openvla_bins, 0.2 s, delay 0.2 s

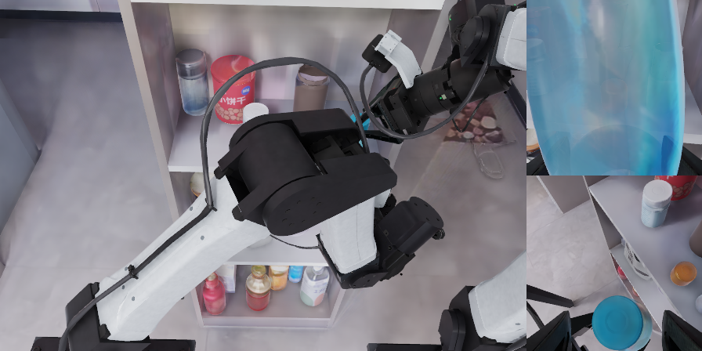R 154 -85 637, -67 23 71, 50 -56 66, 58. L 148 8 747, -15 -65 74, 99 -8 13, 59. Camera 283, 2 -65 -76

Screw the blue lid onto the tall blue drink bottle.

128 132 133 128 129 128 152 128 128 128 128 128 128 101
